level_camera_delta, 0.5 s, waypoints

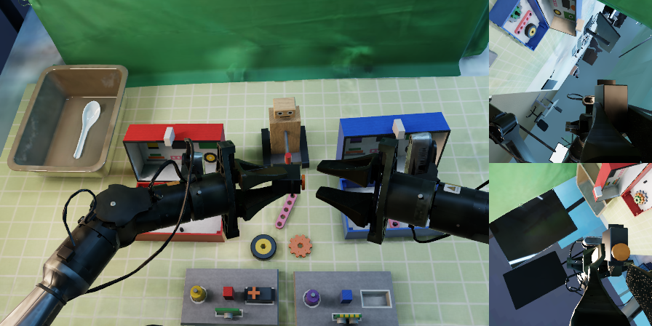R 70 499 251, -89 22 40, -3 86 -52, 37. L -2 532 268, 92 24 31, 4 -84 54, 24. Camera 851, -7 87 49, 100 8 0

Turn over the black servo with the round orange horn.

R498518507498500500501 L498491500502500498476
